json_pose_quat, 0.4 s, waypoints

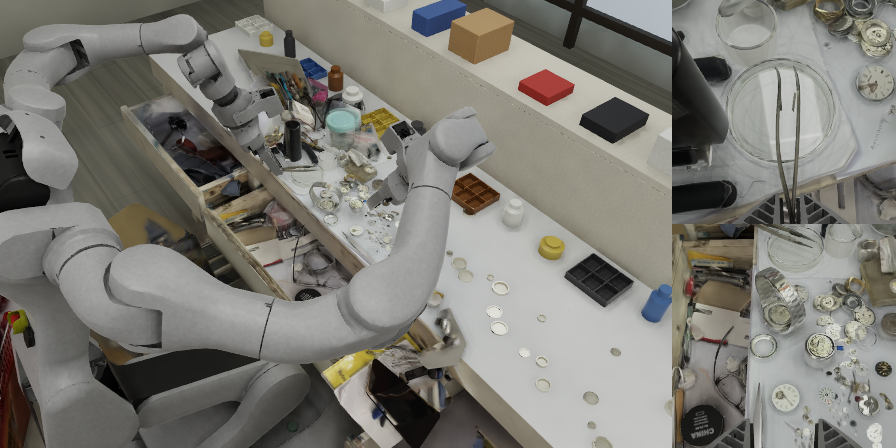R 566 -47 154, 1 57 -82, 100 -1 0, 33. L 511 273 54, 37 -12 -92, -30 -95 0, 7. Camera -51 -752 999, 42 58 -70, 81 -59 0
{"right": {"position": [0.566, -0.047, 0.154], "rotation": [0.210, -0.678, -0.670, -0.216], "gripper": 0.033}, "left": {"position": [0.511, 0.273, 0.054], "rotation": [0.030, 0.969, -0.150, 0.194], "gripper": 0.007}}

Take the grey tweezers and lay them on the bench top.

{"right": {"position": [0.567, -0.047, 0.154], "rotation": [0.210, -0.679, -0.669, -0.216], "gripper": 0.034}, "left": {"position": [0.509, 0.276, 0.082], "rotation": [0.027, 0.969, -0.150, 0.196], "gripper": 0.000}}
